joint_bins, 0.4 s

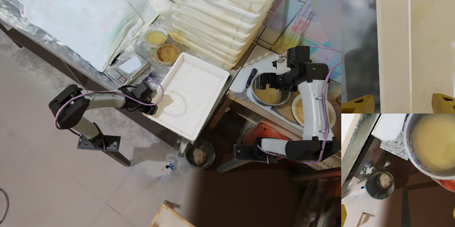R joints 2 71 84 -82 -1 2, 246 -387 266, 36 4 -93, 2 -100 -3, 94. L joints -49 87 41 -20 2 -27, 202 157 34, 23 -33 -92, -41 -89 21, 49. Camera -223 24 1003, 38 2 -92, 7 -100 1

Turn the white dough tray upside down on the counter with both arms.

152 125 114 130 132 152 255 128 127 130 124 127 127 16
